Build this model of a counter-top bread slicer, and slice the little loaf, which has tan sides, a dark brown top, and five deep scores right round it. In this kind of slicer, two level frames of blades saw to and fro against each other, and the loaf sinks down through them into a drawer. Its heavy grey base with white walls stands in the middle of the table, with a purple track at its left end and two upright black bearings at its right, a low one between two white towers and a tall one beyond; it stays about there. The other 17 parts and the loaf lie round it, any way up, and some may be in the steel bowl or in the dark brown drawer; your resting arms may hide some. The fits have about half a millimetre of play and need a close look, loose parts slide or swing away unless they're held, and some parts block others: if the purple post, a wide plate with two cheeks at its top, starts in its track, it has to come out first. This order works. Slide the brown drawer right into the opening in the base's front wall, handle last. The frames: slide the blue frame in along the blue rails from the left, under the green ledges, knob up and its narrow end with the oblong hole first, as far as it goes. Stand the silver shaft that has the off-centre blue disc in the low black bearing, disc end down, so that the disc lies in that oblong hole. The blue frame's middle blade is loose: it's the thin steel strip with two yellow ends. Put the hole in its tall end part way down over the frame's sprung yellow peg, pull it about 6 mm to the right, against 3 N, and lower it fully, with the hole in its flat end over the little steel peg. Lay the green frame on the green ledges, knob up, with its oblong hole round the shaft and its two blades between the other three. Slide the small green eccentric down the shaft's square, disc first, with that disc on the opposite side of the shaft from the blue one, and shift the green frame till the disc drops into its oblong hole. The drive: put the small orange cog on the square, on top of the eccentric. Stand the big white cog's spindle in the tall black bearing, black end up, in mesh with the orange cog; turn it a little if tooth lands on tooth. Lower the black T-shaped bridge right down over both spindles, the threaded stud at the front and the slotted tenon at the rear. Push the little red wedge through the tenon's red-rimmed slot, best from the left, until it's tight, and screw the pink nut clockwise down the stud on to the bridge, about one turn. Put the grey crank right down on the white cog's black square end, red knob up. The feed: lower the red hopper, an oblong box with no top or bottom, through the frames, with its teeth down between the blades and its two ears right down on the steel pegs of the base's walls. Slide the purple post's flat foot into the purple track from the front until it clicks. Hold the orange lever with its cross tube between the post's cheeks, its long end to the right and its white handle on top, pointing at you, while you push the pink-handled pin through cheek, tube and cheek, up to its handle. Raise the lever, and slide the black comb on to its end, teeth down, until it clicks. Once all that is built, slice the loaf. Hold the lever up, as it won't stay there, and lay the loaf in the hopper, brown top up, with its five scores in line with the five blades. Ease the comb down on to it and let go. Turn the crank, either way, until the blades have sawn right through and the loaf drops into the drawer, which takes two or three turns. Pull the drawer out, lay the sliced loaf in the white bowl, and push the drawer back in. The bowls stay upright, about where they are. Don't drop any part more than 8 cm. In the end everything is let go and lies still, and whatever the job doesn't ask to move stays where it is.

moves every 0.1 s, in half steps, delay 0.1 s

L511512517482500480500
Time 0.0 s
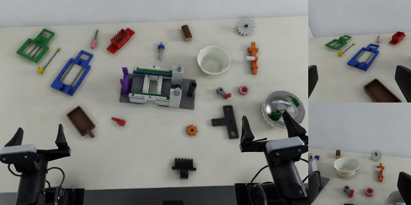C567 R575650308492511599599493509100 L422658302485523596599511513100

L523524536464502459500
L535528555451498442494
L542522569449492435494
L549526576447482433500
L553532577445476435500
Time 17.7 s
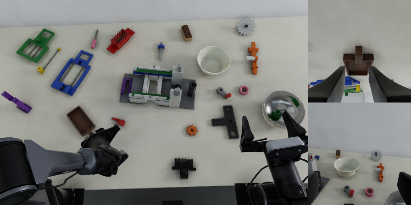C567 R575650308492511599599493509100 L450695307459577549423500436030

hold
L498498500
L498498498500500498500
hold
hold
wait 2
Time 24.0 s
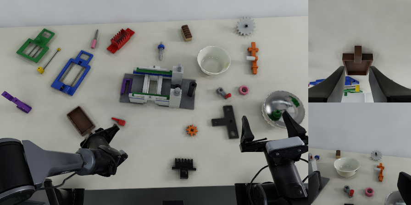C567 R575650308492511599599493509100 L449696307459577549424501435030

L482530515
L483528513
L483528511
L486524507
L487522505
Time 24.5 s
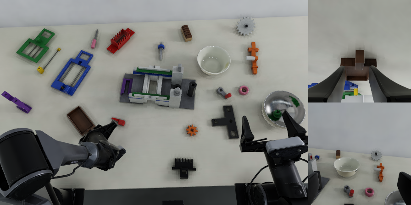C567 R575650308492511599599493509100 L447700311458577549425502433030

L489518502
L489518502
L489518504
L487520503
L490514500
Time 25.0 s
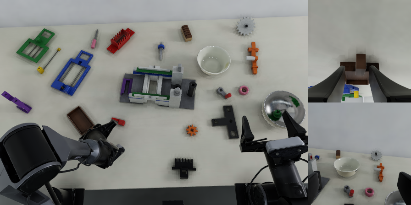C567 R575650308492511599599493509100 L445703313458577549425502434030

L493510496
L493508494
L493508492
L493508492
L495506495
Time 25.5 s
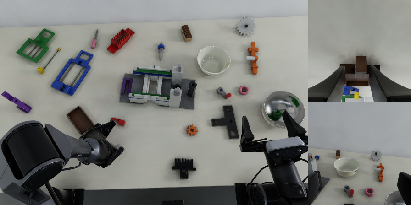C567 R575650308492511599599493509100 L445704313459577549425502434030

L497504497
hold
hold
hold
L500500500500500500470
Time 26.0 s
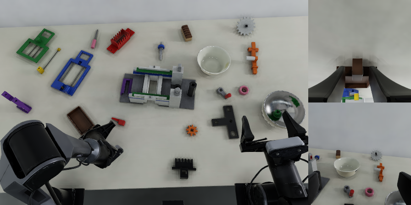C567 R575650308492511599599493509100 L444705313458577548424500435030

L500500500500500500470
L500500500500500500485
L500500500500500500490
L500500500500500500490
L500500500500500500490
L500492500
L500484500
L500464500
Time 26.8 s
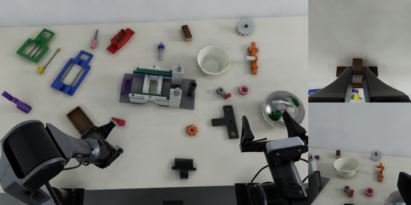C567 R575650308492511599599493509100 L444705313459577548424500435012

L500446500
L500454502
L501470504
L505484507
L507486508
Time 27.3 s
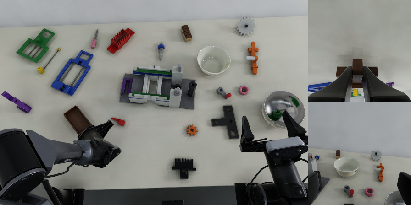C567 R575650308492511599599493509100 L443699312458578547424498435012

L506488510
L505490507
L503494505
L502496502
hold
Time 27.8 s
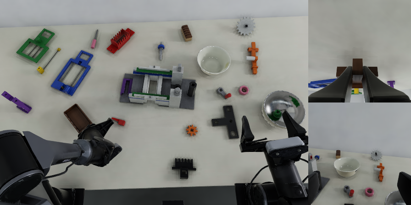C567 R575650308492511599599493509100 L444698313458577548424500435012

hold
hold
R466510513477486511491 L559500491500530500490
R431522524454470523491 L620500483498560498490
R396530535438464531485 L665502477500580498490
R381532539431466536489 L680504474500588500490
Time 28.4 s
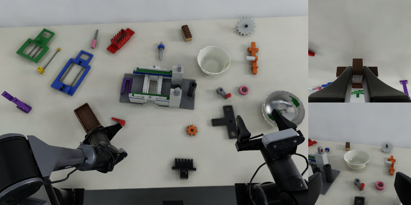C567 R569653311480525595598501520090 L455697311468577555414501449012

R366536540427476535483 L684512475502588502490
R358536540425486533488 L683518477502586502490
R352534539430496530484 L649528492500568502490
R353532537435504525489 L618536505499554504490
R353536535440512520495 L566530506497532503490
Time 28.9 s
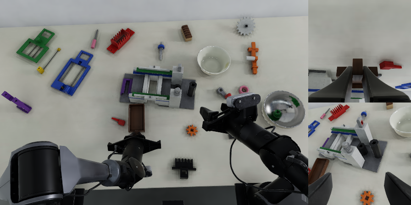C567 R540660319457561567590536525064 L489699308502576565400502500012

R353538533444514514500 L531522501497518503490
R405530522461512508500 L509514498497508503490
R455516511481506502500 L502512498
R489508502492504500500 L500512498
L500512498
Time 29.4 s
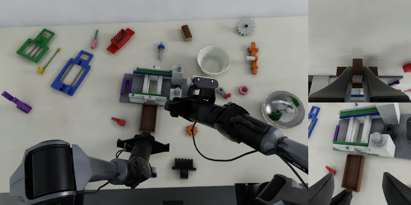C567 R519667324456574550588547507061 L495701308508576564401501511012

L500510498
L500506498
hold
hold
hold
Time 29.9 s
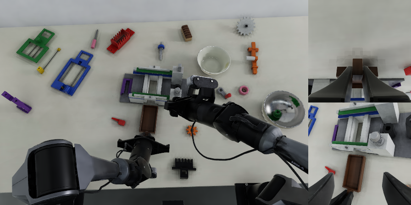C567 R519667324457575550588547506061 L495702308508577563401500512012

hold
L500504502
L499508506
L498512508
L498512508
L499508504
L500504502
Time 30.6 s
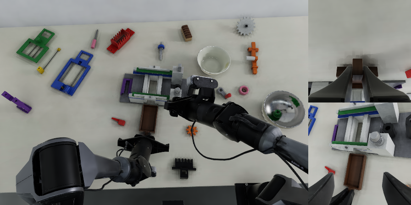C567 R519667324457575550588547506061 L495704309508577563401499513012

L501502506
L501502513
L502500511
L503498513
L503498515
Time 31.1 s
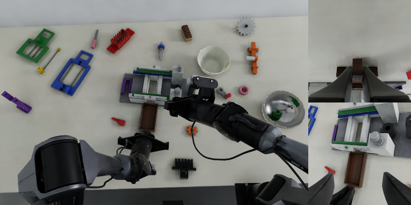C567 R519667324457575550588547506061 L495705311507577563401500512012

L503498513
L503498513
L503498515
L501498513
L502500509
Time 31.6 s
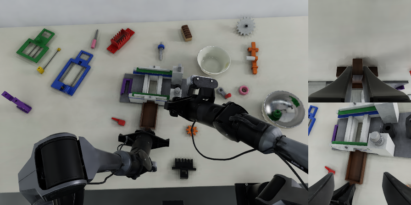C567 R519667324457575550588547506061 L495705313508577563401500512012

L501500504
hold
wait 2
L503498515
L506496528
L507496544
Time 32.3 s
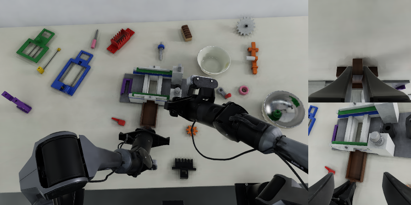C567 R519667324457575550588547506061 L496705315508577563401500512012

L507498553
L508498559
L508498559
L506500540
L504500536
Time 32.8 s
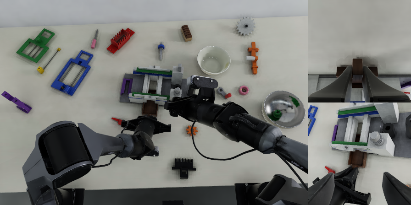C567 R519667324457575550588547505061 L497704326507577563401500511012

L505500534
L505498534
L503498525
L504498521
L502500517
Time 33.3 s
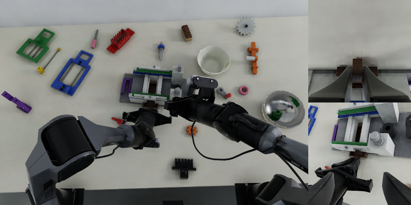C567 R519667324457575550588547505061 L498704333508577563401500512012

L502500517
L503498515
L503498515
L503498515
L503500513
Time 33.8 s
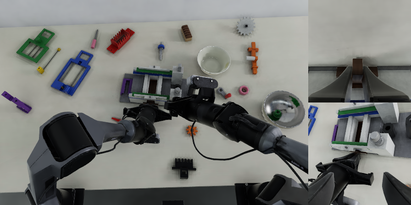C567 R519667324457575550588547505061 L498704336508577563401500512012

L502500509
L503498507
L503498507
L503498507
L503498507
L503498507
L503498507
L501498506
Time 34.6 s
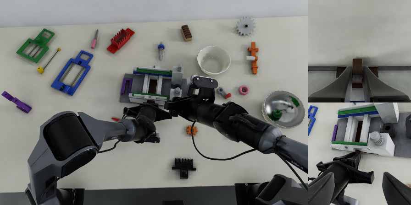C567 R519667324457575550588547505061 L498705337508578563401500512012

L501498506
L501498506
L501498506
L501498506
L501498506
L501498506
L503498507
L501498506502498498516
L501498506502498498516
L501498506502498498512
hold
L499500496
L499502496
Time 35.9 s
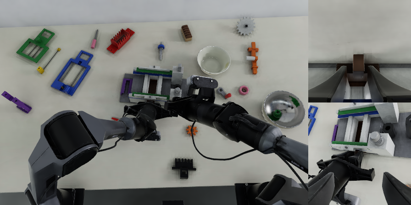C567 R519667324457575550588547505061 L499704338508577564401501512026

L499502496
L497500495
L495486485
L494474472
L477462464493486494509
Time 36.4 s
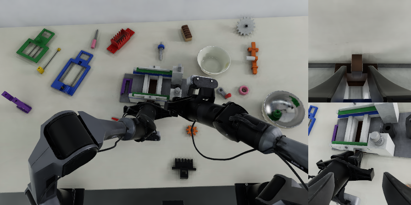C567 R519667324457575550588547505061 L498704338507577564401500511026

L461456465489472485509
L433466477483448474500
L417478488479432467496
L404488499476420462495
L403490503476414458500
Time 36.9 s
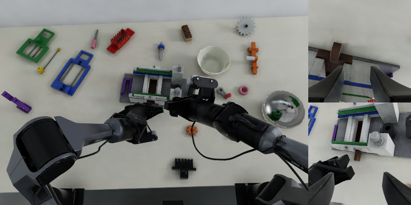C567 R519667324457575550588547505061 L487697334499582558402512482032

L410490509479414456500
L413488512481414455500
L416488518485416456500
L419486523488416454500
L420486528491416455500
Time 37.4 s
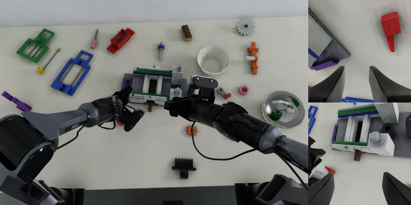C567 R519667324457575550588547505061 L466696337489590542438527426031

L423482532494416454500
L426478537498416454500
L425478541500416455500
L425476543500416455500
L423476542500416455500
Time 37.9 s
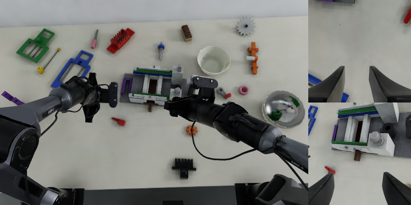C567 R519667324457575550588547505061 L446695342492595529501529404031

L420478540500416455500
L418484537500416455500
L418488537500416455500
L418488537500416453500
L418488537501418451500
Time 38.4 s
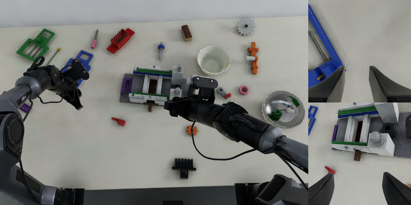C567 R519667324457575550588547505061 L428693348504597526563518424031

L418486539501418451500
L446488529503444466500
L475490519504470482500
L495494511504490493500
L502494511
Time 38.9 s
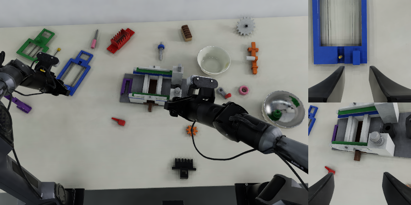C567 R519667324457575550588547505061 L415692352515595529590499457031

L501494513
L501494513
L500496508
L501498504
hold
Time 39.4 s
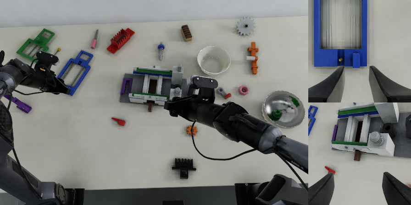C567 R519667324457575550588547505061 L416691353516594530591498458031

hold
hold
L501518506
L504532511502500502500
L503534513
L503532515
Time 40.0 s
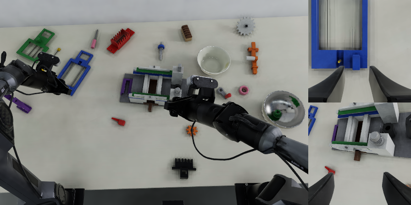C567 R519667324457575550588547505061 L416694354516594530591498458031

L504530511
L505528507
L503524507
L503520507
L501514504
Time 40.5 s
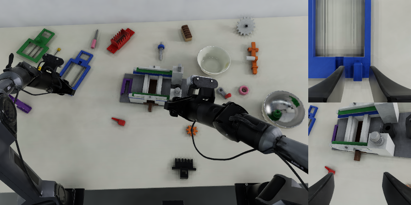C567 R519667324457575550588547505061 L417699356515594530591499458031

L501514504
L501514504
L501514506
L501510504
L499504504
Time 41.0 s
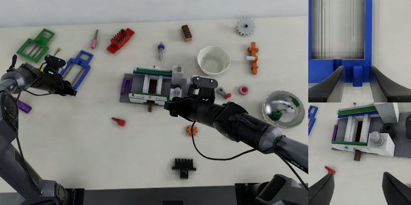C567 R519667324457575550588547505061 L417702357515594530591498458031

L500502502
hold
hold
L500500502504500501470
L500502500502500500470
L500502498500500500485
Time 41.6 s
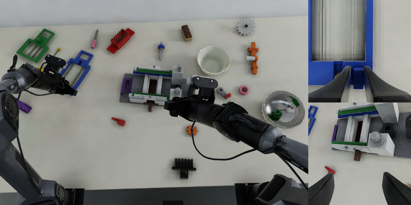C567 R519667324457575550588547505061 L417702357515594531591499458014

L499502496500498500490
L498502498500498500490
L498502498500500500490
L500494498
L500486498
L500466498
L501448496
L500450500
L499462504
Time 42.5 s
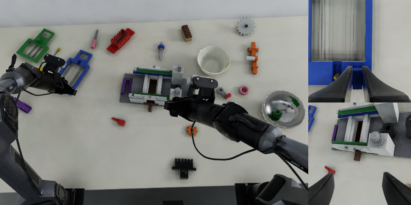C567 R519667324457575550588547505061 L417700356515594530591499458012

L498474510
L495476511
L497476512
L497476512
L497480512
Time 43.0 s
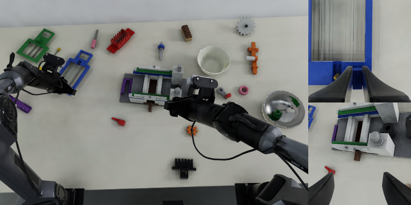C567 R519667324457575550588547505061 L418698356516594530591498458012

L498488508
L500496502
hold
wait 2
L520490494498532502490
L541480491498566502490
